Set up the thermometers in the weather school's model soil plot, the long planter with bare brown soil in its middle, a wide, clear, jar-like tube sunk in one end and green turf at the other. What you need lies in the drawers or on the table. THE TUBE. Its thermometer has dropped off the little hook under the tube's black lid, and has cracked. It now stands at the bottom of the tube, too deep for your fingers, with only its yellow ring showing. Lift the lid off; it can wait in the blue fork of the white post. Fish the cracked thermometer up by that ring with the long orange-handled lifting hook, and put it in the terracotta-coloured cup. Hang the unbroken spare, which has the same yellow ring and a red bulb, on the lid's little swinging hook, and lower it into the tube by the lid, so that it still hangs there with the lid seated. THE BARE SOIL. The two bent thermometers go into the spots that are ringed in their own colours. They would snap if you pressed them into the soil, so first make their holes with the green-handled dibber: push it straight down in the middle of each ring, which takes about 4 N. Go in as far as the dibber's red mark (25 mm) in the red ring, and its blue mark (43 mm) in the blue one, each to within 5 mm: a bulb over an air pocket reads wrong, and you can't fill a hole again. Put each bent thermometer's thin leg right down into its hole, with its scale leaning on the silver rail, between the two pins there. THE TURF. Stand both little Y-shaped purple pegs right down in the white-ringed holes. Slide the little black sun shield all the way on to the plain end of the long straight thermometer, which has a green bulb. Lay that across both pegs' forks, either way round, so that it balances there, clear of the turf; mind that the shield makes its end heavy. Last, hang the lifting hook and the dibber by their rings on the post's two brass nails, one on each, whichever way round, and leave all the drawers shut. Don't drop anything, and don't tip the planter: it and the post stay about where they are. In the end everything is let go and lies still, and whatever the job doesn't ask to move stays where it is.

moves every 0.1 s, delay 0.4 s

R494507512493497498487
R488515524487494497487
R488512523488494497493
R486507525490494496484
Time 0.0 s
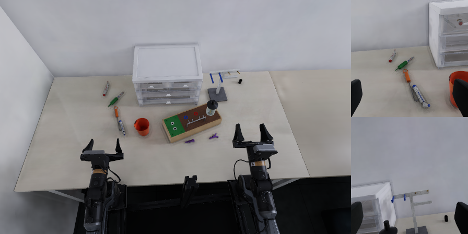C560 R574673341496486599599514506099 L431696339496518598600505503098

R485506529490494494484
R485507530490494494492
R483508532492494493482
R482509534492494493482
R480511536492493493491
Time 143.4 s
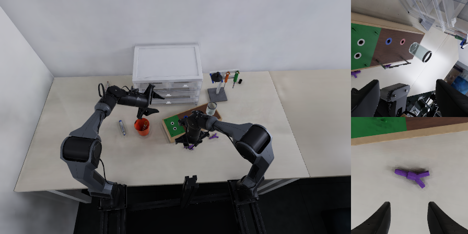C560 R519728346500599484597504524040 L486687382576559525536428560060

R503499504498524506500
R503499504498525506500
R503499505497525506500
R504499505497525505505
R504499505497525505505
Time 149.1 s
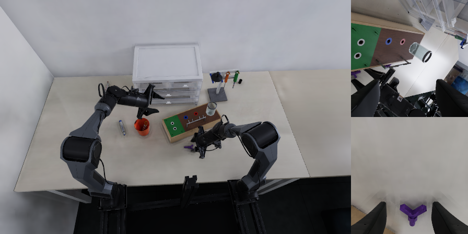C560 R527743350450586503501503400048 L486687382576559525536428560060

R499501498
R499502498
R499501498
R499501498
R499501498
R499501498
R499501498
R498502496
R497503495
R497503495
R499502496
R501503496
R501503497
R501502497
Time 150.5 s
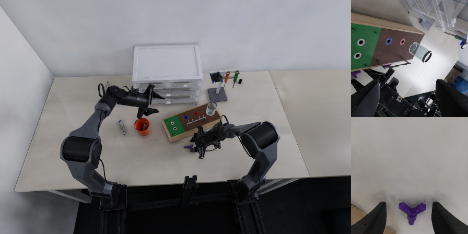C560 R526743350450586503501504400048 L486687382576559525536428560060

R501502496
R501502496
R501503497
R501503496
R501502497
R501503496
R501503496
R502502497
R502502496498499500495
R502502497498500500495
R502503497499500500492
R501502498499500500492
R502502499500499499492
R502502499500500499492
R502502499500500499492
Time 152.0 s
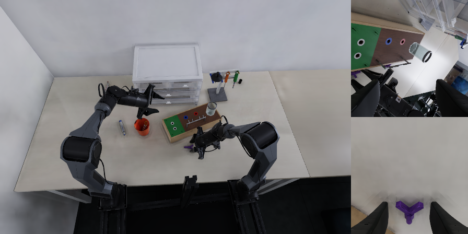C560 R526743349449586502501503400043 L486687382576559525536428560060

R502502500500500499492
R502502501500500499492
R502502501500500499492
R502502501500500499495
R502502501500500499495
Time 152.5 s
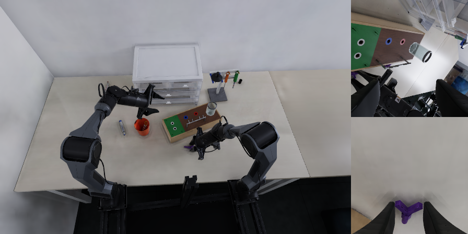C560 R526743348449586501502502400029 L486687382576559525536428560060

R502502501500500499506
R502501501
R502502501
R502502501
R502501501
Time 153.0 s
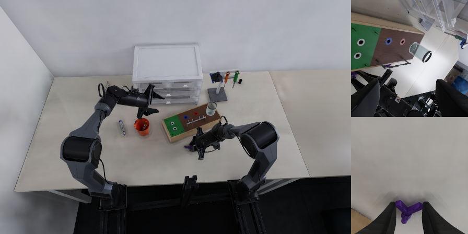C560 R526743348449586501502502400027 L486687382576559525536428560060

R502501501
R502502501
R502501501
R502501501
R502502501
R502501501
R502501501
R502501501
R502495501
R502487501
R502481501
R500476502
R498480502
R497486502
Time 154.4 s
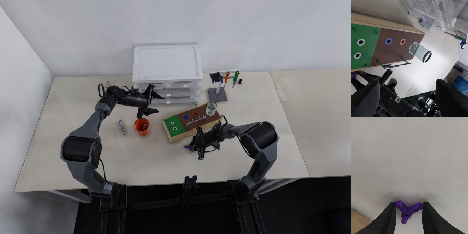C560 R526743348450587501501502400027 L486687382576559525536428560060

R498491501
R497492502
R497492502
R497492502
R497492502
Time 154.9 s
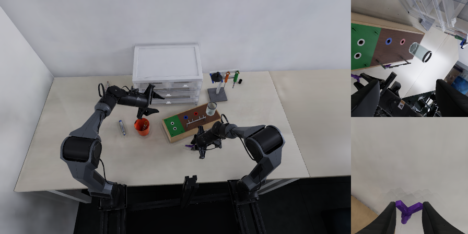C560 R527739348451587501501502400027 L486687382576559525536428560060

R497492502
R498493502
R499495501
R499495502
R499495502
R499495502
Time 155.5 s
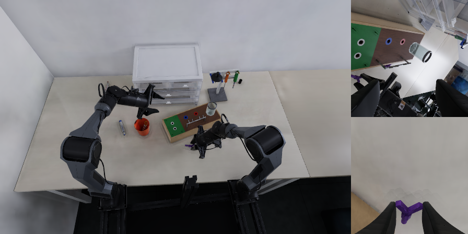C560 R527738348451587501502502400027 L486687382576559525536428560060

R499495502
R499495502
R499496501
R499498501
hold
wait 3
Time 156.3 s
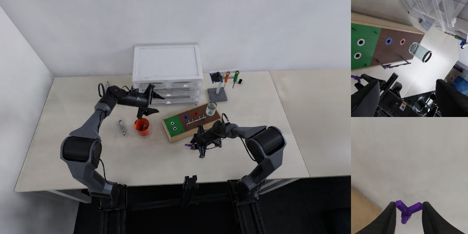C560 R526737349450587501502502400027 L486687382576559525536428560060

R498490502507497501500
R497481504514493502500
R495475506520489502500
R496475506522488501500
R495474506523488500500
R495474507523489500500
R495476507523489499500
R495478508523489498500
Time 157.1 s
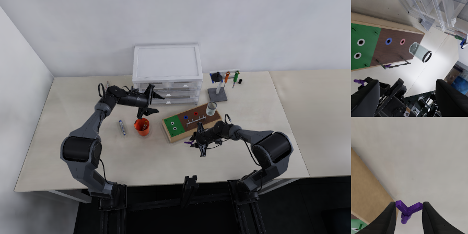C560 R525730350447584509510517402027 L486687382576559525536428560060

R495480508522489497500
R495482508522488496500
R495485509522488495500
R495487509522488493500
R495490510522488492500
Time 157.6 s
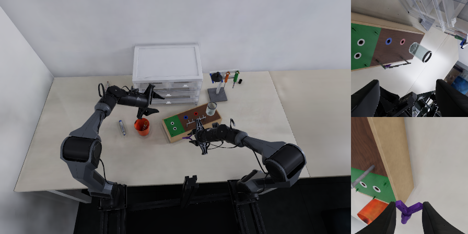C560 R522719353443578525526546415027 L486687382576559525536428560060

R495491510522489491500
R495493510522488489500
R495494510521489489500
R495495510520489488500
R495497511520489486500
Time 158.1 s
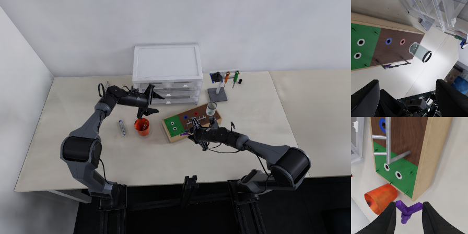C560 R519712356442573536543565438027 L486687382576559525536428560060

R494499511520489485500
R494499512520489484500
R494499512520489483500
R494499513520490484500
R494499513519491483500
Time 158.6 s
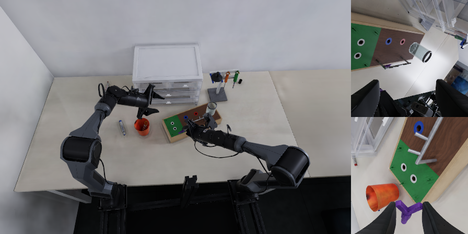C560 R515710358444569545560572465027 L486687382576559525536428560060

R494499513519491483500
R494499513519490481500
R495500512518492482500
R494500512518492482500
R495499512518493482500
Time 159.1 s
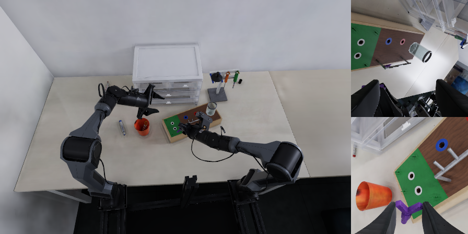C560 R512709361449567554577563494027 L486687382576559525536428560060

R495499512518493481500
R495498512518493480500
R495499512517493480500
R495499512517494480500
R495499512517495479500
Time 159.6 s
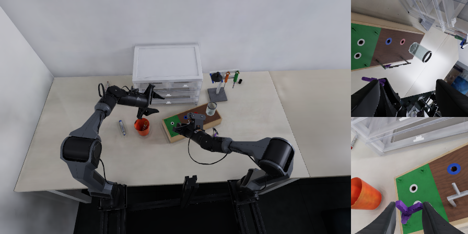C560 R508709364456564563588543519027 L486687382576559525536428560060

R494499513517495479500
R492498516517496479500
R490498519516497480500
R492499515512499485500
R494502513509500489500
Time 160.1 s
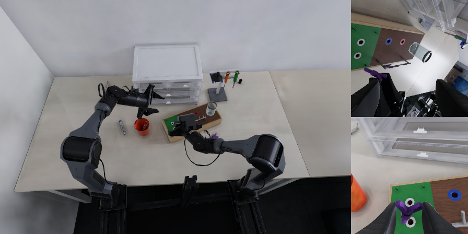C560 R504709367464559572592513536027 L486687382576559525536428560060

R496505510507501492500
R496506510506501493500
R497504507505501495500
R498504504504500497500
R499504502504500498500
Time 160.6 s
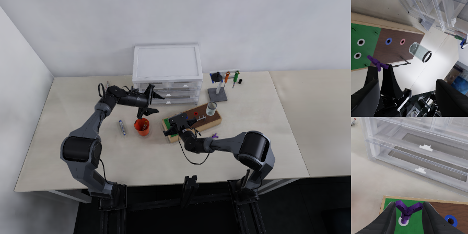C560 R499710372471553579590488541027 L486687382576559525536428560060

R500506502503500498500
R501508501503500498500
R501508501503501498500
R502506500502501498500
R503504500
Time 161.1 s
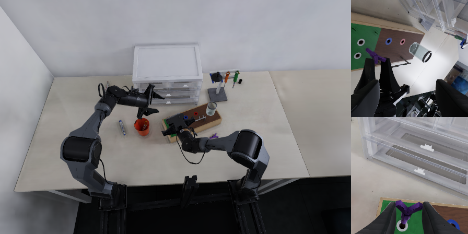C560 R498713373473552581590484541027 L486687382576559525536428560060

R503502500
R503502500
R502502500
R502502500
R502501500
